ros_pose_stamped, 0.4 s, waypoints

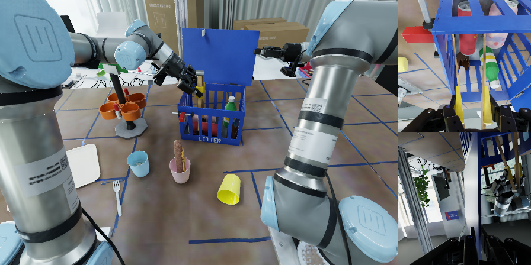R 675 -305 331, 15 99 2, -97 14 20, 13. L 535 -64 238, -13 -69 -71, 97 -23 5, 48. Camera -144 -25 651, 73 -3 -68, -6 -100 -2
right_pose: {position: {x: 0.6749, y: -0.3051, z: 0.3307}, orientation: {x: -0.399, y: 0.574, z: 0.519, w: 0.491}}
right_gripper: {position: 0.0133}
left_pose: {position: {x: 0.5354, y: -0.0641, z: 0.2376}, orientation: {x: 0.732, y: 0.565, z: -0.283, w: 0.255}}
left_gripper: {position: 0.0478}

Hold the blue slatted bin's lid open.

right_pose: {position: {x: 0.6750, y: -0.3052, z: 0.3306}, orientation: {x: -0.399, y: 0.574, z: 0.519, w: 0.492}}
right_gripper: {position: 0.0130}
left_pose: {position: {x: 0.5358, y: -0.0635, z: 0.2288}, orientation: {x: 0.733, y: 0.564, z: -0.283, w: 0.254}}
left_gripper: {position: 0.0469}
